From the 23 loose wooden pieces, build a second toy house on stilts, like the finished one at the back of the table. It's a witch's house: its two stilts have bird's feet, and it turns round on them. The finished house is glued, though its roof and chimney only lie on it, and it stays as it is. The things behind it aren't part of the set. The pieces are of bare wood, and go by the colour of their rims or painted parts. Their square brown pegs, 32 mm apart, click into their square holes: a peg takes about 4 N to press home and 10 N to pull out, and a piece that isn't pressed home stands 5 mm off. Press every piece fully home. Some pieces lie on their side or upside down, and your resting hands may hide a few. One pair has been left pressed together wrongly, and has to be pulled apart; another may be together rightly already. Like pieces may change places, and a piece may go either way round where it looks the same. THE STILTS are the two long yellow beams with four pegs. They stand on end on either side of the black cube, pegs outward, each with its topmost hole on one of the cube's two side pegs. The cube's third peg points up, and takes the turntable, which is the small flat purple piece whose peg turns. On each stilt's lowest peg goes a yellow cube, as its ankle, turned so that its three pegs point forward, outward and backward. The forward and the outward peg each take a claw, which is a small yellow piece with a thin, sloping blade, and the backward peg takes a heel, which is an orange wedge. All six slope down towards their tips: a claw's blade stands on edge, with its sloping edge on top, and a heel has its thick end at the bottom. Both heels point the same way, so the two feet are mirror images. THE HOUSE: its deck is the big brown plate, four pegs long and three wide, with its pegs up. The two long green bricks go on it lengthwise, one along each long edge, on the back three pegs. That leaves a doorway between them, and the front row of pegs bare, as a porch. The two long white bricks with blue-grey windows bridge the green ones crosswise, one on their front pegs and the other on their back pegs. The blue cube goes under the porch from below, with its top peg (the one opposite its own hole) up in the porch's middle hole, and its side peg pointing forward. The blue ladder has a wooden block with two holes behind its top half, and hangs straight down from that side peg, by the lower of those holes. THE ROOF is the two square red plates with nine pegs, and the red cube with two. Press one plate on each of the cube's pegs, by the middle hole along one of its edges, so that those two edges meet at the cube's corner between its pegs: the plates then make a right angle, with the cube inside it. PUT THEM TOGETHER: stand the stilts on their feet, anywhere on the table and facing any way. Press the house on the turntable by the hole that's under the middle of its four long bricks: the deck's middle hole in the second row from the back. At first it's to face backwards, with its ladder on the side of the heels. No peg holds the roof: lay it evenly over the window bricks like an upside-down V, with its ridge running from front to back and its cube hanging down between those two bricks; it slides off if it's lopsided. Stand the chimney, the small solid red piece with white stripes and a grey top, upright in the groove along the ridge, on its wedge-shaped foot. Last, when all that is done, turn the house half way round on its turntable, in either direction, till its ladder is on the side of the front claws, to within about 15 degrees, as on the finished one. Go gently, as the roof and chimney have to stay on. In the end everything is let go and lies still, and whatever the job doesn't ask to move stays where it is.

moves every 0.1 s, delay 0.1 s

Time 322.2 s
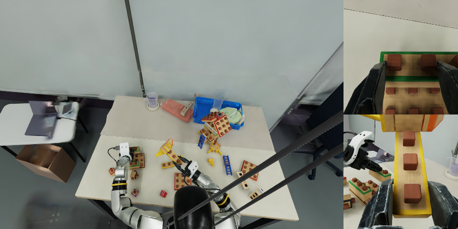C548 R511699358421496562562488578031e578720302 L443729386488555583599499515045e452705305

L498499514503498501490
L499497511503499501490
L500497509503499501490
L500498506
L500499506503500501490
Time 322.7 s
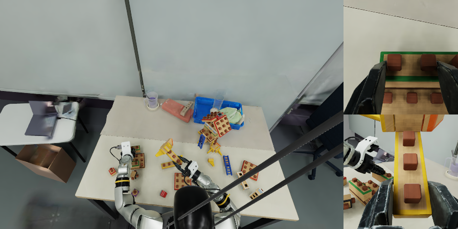C548 R511699358421496562562488578031e578720302 L443733389485555582598500518045e455706309

L499498505503501501490
L500498504
L500495504
L500493504
L500493504
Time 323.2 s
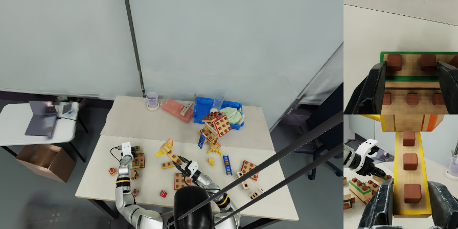C548 R511699358421496562562488578031e578720302 L443735390485555582598500518045e455706309

L500493504
L500492504
L500493504
L500494503
L499496502
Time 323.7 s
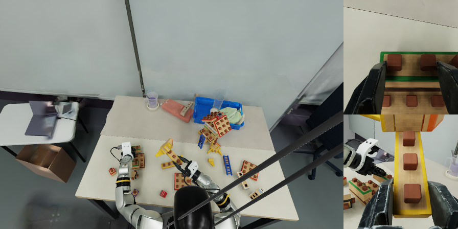C548 R511699358421496562562488578031e578720302 L443734390485554583598500517045e455706309

L499498501
hold
hold
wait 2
L499501493
L498502487501500500490
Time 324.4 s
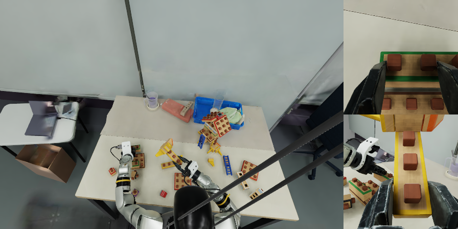C548 R511699358421496562562488578031e578720302 L443733391485553583598500517045e455706309

L498500487
L500498490
L500498492502499499490
L499501491
L499500493
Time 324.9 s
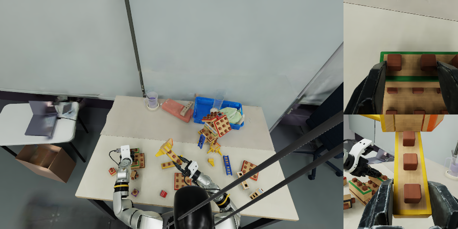C548 R511699358421496562562488578031e578720302 L442734385484552584598502517045e453708304

L499501493
L498501493
L498501494
L499499497
hold
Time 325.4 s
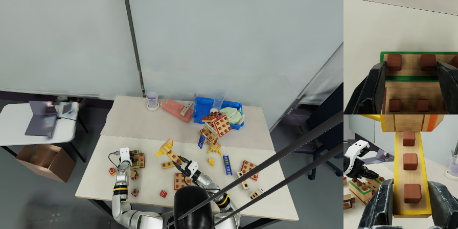C548 R511699358421496562562488578031e578720302 L441735383484552584598501517045e453709301

hold
hold
hold
hold
hold
hold
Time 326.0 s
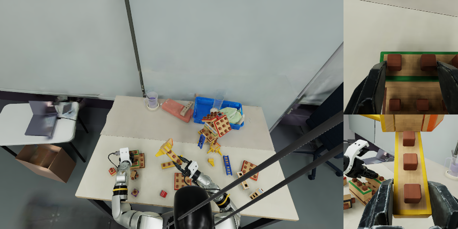C548 R511699358421496562562488578031e578720302 L441735383484552584598500518045e452709300

hold
L500500500499501500490
L500500500497501499490
L500501499497501499490
L501502499
L501502499
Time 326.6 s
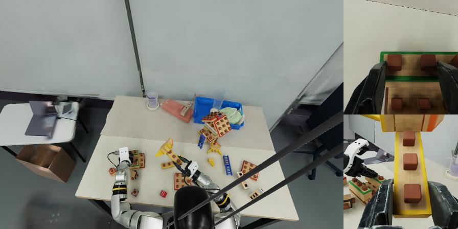C548 R511699358421496562562488578031e578720302 L441735382485553583598500518045e452708301

L500502499
L500502499
L500502499
L500502499
L500502499
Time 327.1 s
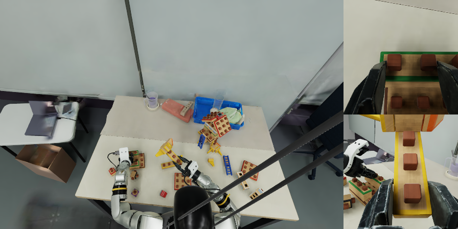C548 R511699358421496562562488578031e578720302 L441735382485554583599500517045e452708301

L500503500
L500503500
L500504500
L501504500
L501505500
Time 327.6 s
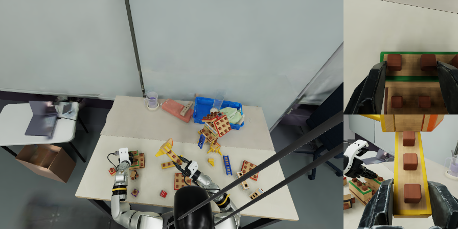C548 R511699358421496562562488578031e578720302 L441736382486554583599500517045e452709300

L501506499
L500506499
L500505499
L500504499
L500503499
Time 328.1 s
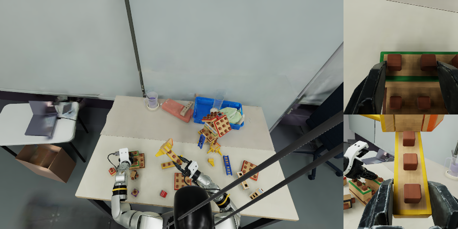C548 R511699358421496562562488578031e578720302 L441736382486553583599499517045e452709300

L500503499
L500502499
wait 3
L500503499499500500490
L500506497497500500490
L500509496496500501490
L501512494495499500490
L500514493495499500490
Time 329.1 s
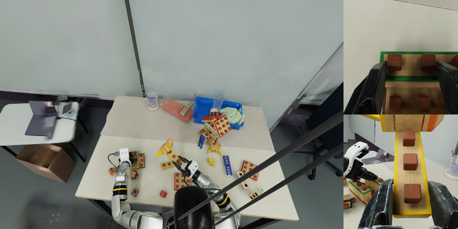C548 R511699358421496562562488578031e578720302 L441737382486554583599500517045e452709300

L501517492494499500490
L501520491493499500490
L501522489492499500490
L501525488491499500490
L501526487490499500490
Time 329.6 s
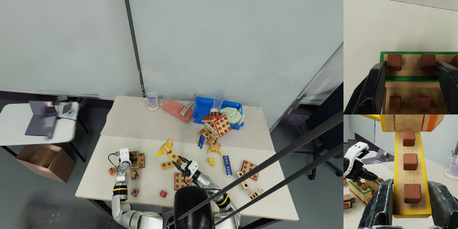C548 R511699358421496562562488578031e578720302 L441737382485553583598501517045e452709301

L501529485489499500490
L501532483488499500490
L501533484488499500490
L501535484488499499490
L501537482488499499490
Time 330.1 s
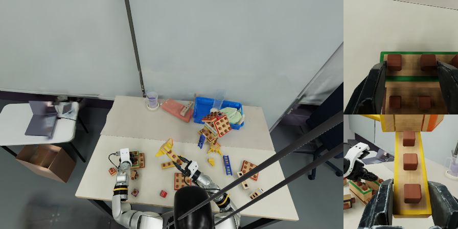C548 R511699358421496562562488578031e578720302 L441738383484553583598502518045e453709301

L501540480486499499490
L502541478485499499490
L502544476483499499490
L502546474483499499490
L502549473482499499490
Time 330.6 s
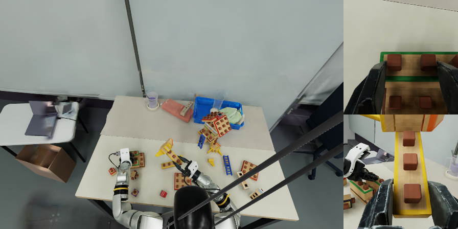C548 R511699358421496562562488578031e578720302 L441738383484552584598502518045e453710301

L503551471481499499490
L503552470480499499490
L503555469479499499490
L500500500500500500490
L500500500
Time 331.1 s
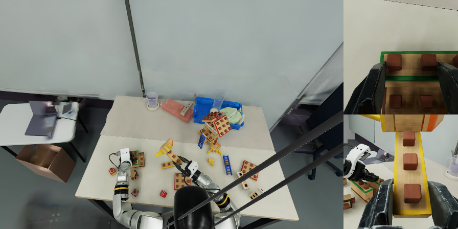C548 R511699358421496562562488578031e578720302 L440739384483552584598503518045e453710301

L501507495
L501509495497500500490
L501510495496500500490
L501510495496500500490
L501510495496500500490
L501490499499500500490
L501471503502500500490
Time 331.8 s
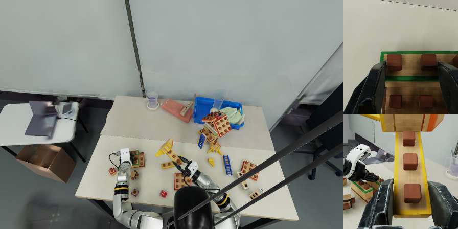C548 R511699358421496562562488578031e578720302 L440738384483552584598503518045e453710302

L498471502502493499490
L495472504505485499490
L493475505506480498490
L493480503505479498490
L491483501504479498490
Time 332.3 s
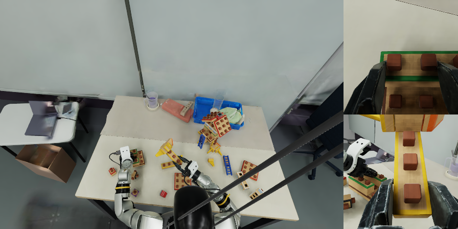C548 R511699358421496562562488578031e578720302 L439734382469555578594504535045e455710303

L490482501505479499490
L490483501505478499490
L491484501504478499490
L490486500504478499490
L487487499503478499490
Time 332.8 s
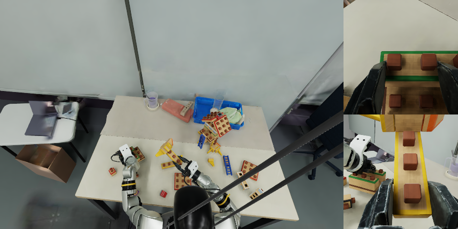C548 R511699358421496562562488578031e578720302 L435732381446555564578503563045e462713309

L488489498503478500490
L488488499503478500490
L490493500504482501490
L492497501504487501490
L495499502503492501490
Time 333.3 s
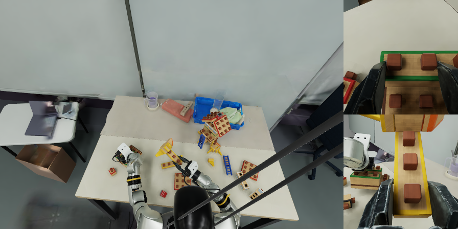C548 R511699358421496562562488578031e578720302 L431732379431556545556503583045e467713314

L498497504504496501490
L499497505504498501490
L500497507504500501490
L501498506503500501490
L502495506503501502490
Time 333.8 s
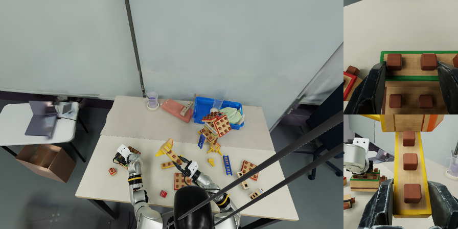C548 R511699358421496562562488578031e578720302 L430735378428556541551502586045e468713315

L502493507504501502490
L501491507504501502490
L502490506504501502490
L502491506503501501490
L502490507503501501490
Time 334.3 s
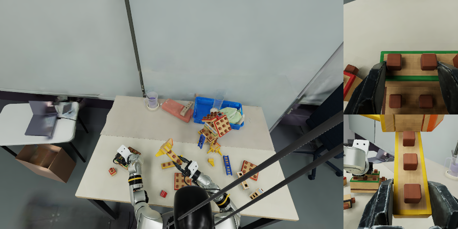C548 R511699358421496562562488578031e578720302 L430736378428556541551502586045e468713314

L501491506503500501490
L501493504
L500497501
L500498501
hold
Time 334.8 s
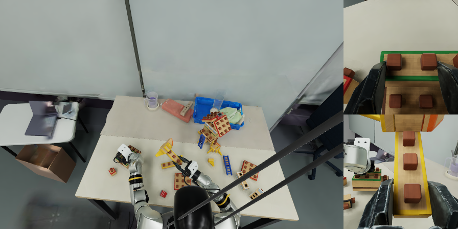C548 R511699358421496562562488578031e578720302 L430734380428554543551501586045e469713315

L499503500
L499507498499500501490
L499509497
L500512497498500501490
L500511497
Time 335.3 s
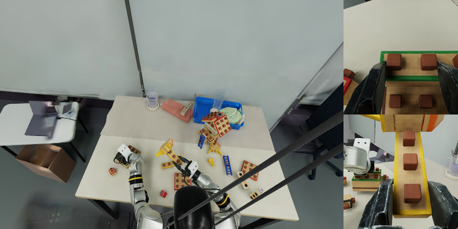C548 R511699358421496562562488578031e578720302 L430735379427553543551501586045e469713315

L500511498
L500511498499499501490
L501509499
L501506499
L501503499
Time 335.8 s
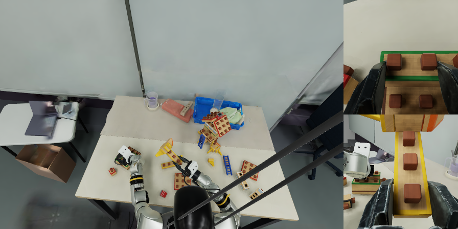C548 R511699358421496562562488578031e578720302 L430738379426553541550503587045e469714315

L501502500
L501502500
L501502500
L501502500
L501502499
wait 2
L501504498499500499514
L501507497498500499506
L509500492
